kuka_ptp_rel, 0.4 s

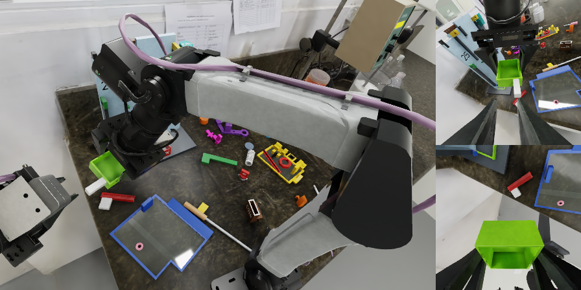R joints 34 86 73 -55 -14 96, 262 -5 198, 17 41 -90, -83 -43 -35, 53. L joints -14 33 27 -19 35 44, 208 76 232, 56 -74 -36, -81 -40 -43, 26. Camera -34 6 597, 54 -41 -74, -41 -89 20

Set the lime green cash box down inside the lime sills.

R: PTP_REL {A1 0.15, A2 0.12, A3 0.30, A4 -0.14, A5 -0.02, A6 0.30}
R: GRIP(12.3)
L: PTP_REL {A1 0.01, A2 -0.01, A3 -0.04, A4 -0.09, A5 0.01, A6 0.01}
L: GRIP(24.8)
